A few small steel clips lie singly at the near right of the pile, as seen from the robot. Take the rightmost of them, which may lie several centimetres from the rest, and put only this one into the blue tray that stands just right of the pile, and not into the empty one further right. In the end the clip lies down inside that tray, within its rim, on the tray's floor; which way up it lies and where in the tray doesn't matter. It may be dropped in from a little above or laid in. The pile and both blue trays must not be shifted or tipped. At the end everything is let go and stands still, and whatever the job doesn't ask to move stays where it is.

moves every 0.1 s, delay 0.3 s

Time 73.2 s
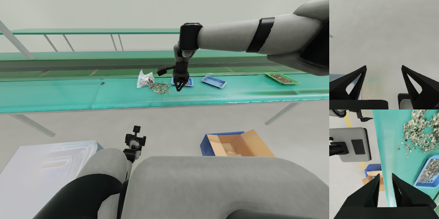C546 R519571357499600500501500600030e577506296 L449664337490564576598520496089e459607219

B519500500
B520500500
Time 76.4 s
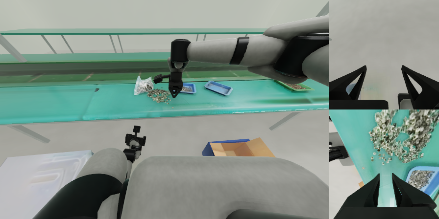C546 R514582357499600500506500600030e573514301 L449664337490564576598520496089e459607219

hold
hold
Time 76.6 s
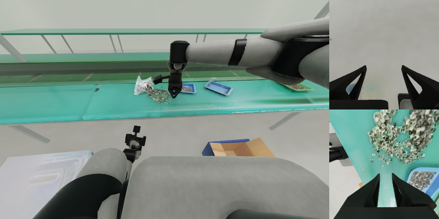C546 R514584357499600500507500600030e573515302 L449664337490564576598520496089e459607219

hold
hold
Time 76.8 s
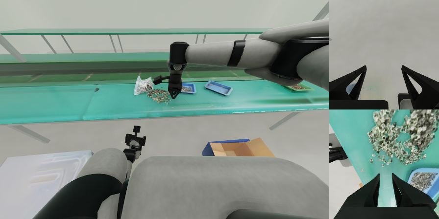C546 R514584357499600500508500600030e573515302 L449664337490564576598520496089e459607219

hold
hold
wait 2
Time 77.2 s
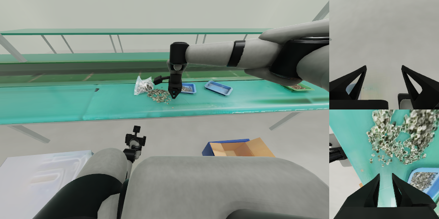C546 R514584357500600500508500600030e573515302 L449664337490564576598520496089e459607219

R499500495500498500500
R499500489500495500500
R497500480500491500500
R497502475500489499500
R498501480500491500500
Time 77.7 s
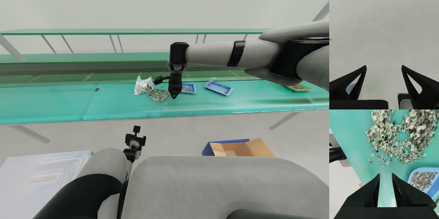C546 R514584356499600501507499600030e574515302 L449664337490564576598520496089e459607219

R498499485500492500500
R499499487500493500500
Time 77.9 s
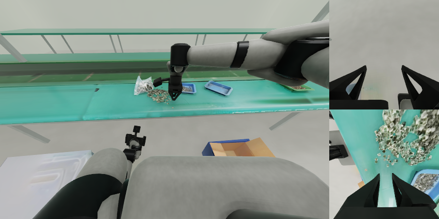C546 R513585351500600500500500600030e576515301 L449664337490564576598520496089e459607219

R498499486500493500500
R498499488500494500500
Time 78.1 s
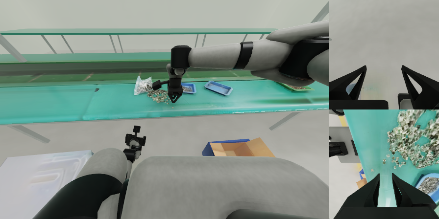C546 R513585349500600500495500600030e577514300 L449664337490564576598520496089e459607219

R499500490500495500500
R498500491500496500500
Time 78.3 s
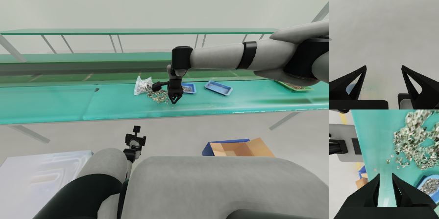C546 R513585346500600500491500600030e578513299 L449664337490564576598520496089e459607219

R499500491500496500500
R499499491500495500500
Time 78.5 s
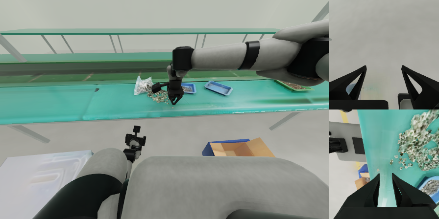C546 R512585344500600501488499599030e579513299 L449664337490564576598520496089e459607219

R499499491500495500500
R499499494
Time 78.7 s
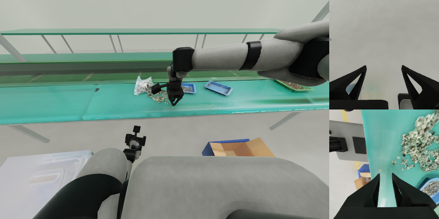C546 R512585343500600501487499599030e579513298 L449664337490564576598520496089e459607219

R499500496
R499500497
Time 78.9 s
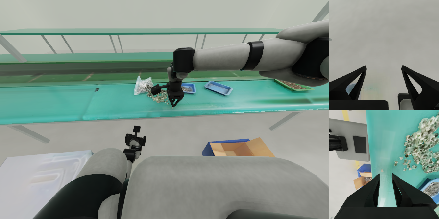C546 R512585342500600501485499599030e580513298 L449664337490564576598520496089e459607219

R499500497
R499500497
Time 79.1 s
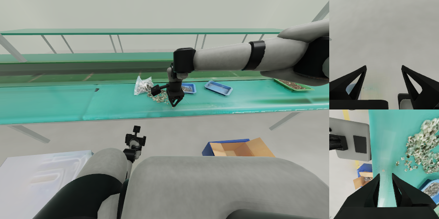C546 R512585342500600501484499599030e580512298 L449664337490564576598520496089e459607219

R499500497
hold
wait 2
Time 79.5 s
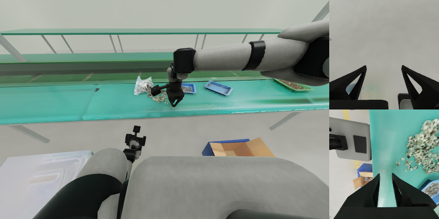C546 R512585341500600501483499599030e580512298 L449664337490564576598520496089e459607219

hold
R500503500500501500500
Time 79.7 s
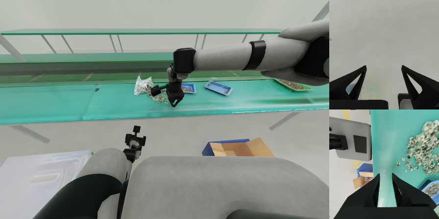C546 R512585341500600501483499599030e580512298 L449664337490564576598520496089e459607219

R501506499
R501506498
R501507497499502500500
R502508498499503500500
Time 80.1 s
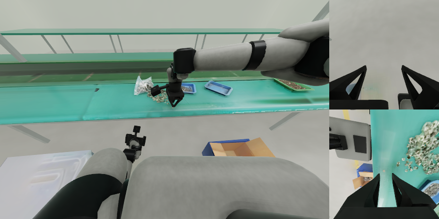C546 R512585341500600502483498598030e580512298 L449664337490564576598520496089e459607219

R501508498
R501508498
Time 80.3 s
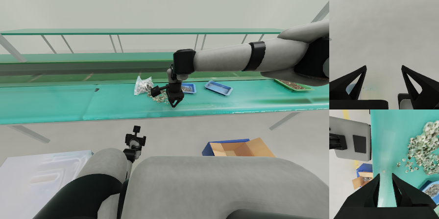C546 R512586341500600502483498599030e580513298 L449664337490564576598520496089e459607219

R501508497499502500500
R501507497
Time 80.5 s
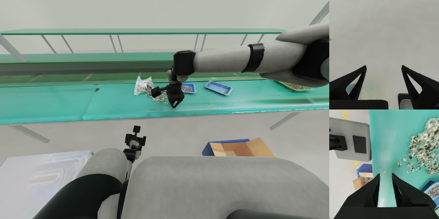C546 R512587341500600501484499599030e581514298 L449664337490564576598520496089e459607219

R500506498
R500505499
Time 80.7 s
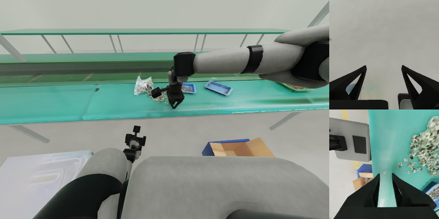C546 R513588341500600501485499599030e581514298 L449664337490564576598520496089e459607219

R500505499
R500504499
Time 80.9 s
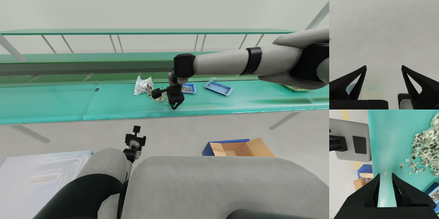C546 R513589341500600501486499599030e581515299 L449664337490564576598520496089e459607219

R500500500
hold
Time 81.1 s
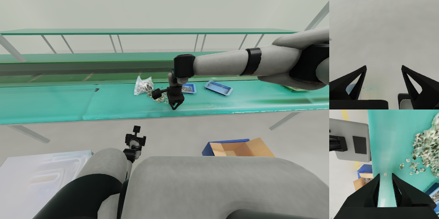C546 R513589341500600501486499599030e581515299 L449664337490564576598520496089e459607219

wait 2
R500501500500500500471
R500500500500500500471
R500500500500500500485
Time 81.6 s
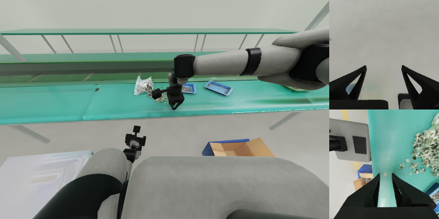C546 R513589341500600501486499599030e581515299 L449664337490564576598520496089e459607219

hold
hold
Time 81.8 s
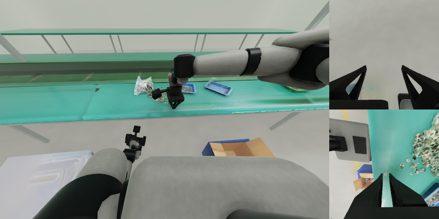C546 R513589340500600501486499599004e581515299 L449664337490564576598520496089e459607219

hold
R500496500
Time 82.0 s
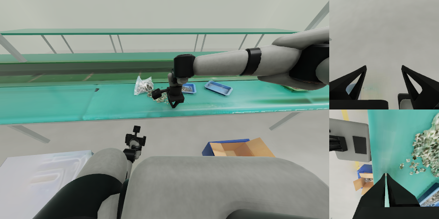C546 R513589340500600501486499599004e581515299 L449664337490564576598520496089e459607219

R500491500
R500483500
R500476501
R500477502
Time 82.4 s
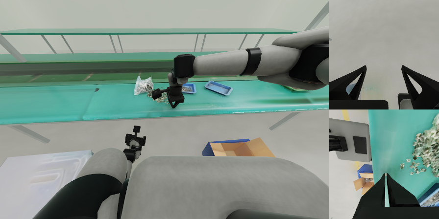C546 R513589340500600500486500599004e581515299 L449664337490564576598520496089e459607219

R500483501
R500491499
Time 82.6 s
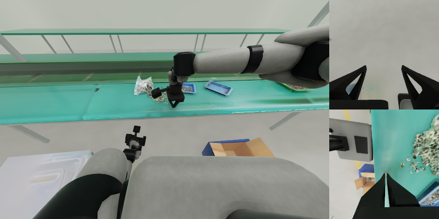C546 R513585340500600500486500599004e581513298 L449664337490564576598520496089e459607219

R499495500
R499497500
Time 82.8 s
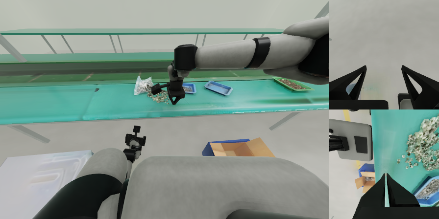C546 R513582340500600500486500599004e581511297 L449664337490564576598520496089e459607219

R499498499
R499498500
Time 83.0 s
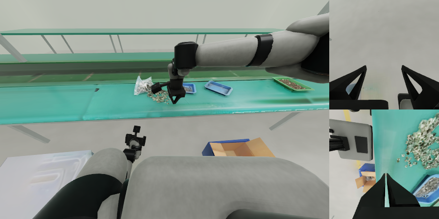C546 R513581340500600500486500599004e581510297 L449664337490564576598520496089e459607219

R499498500
R499498500
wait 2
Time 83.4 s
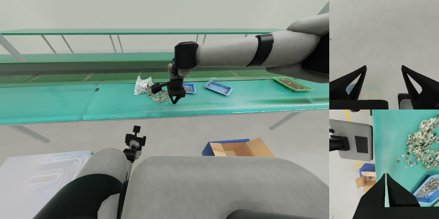C546 R513581340500600500486500599004e581510297 L449664337490564576598520496089e459607219

hold
hold
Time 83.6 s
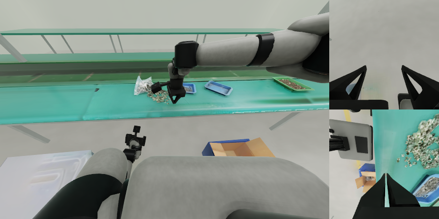C546 R513581340500600500486500599004e581510296 L449664337490564576598520496089e459607219

R503500507501500500497
R507500514502500500497
R513500525503501500497
R520501534504502499497
